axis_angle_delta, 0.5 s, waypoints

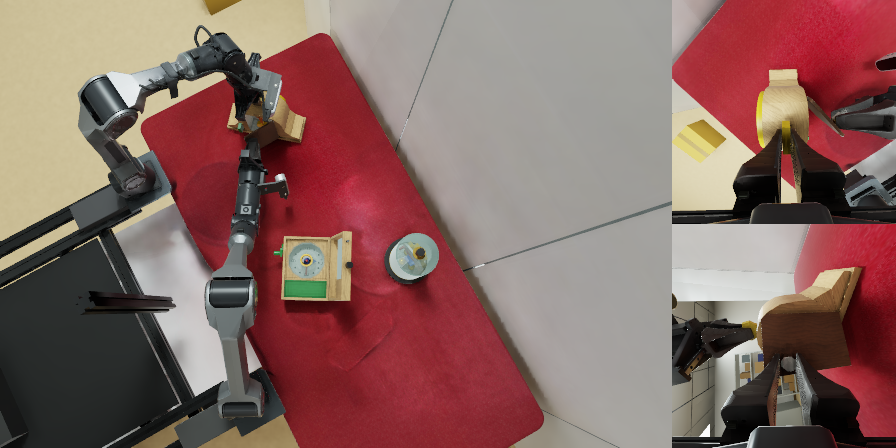R 296 238 113, 49 84 -21, -8 -20 -98, 18. L 355 317 171, 12 -11 -99, -64 -77 0, 9. Camera 283 -223 1397, 8 14 -99, 88 -48 0

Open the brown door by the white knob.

right position: 1.5 -1.8 -0.2; rotation: 0.21 0.77 -0.61 1.8; gripper: 1.4
left position: 0.0 0.3 0.0; rotation: 0.71 0.28 0.64 0.5; gripper: 0.0
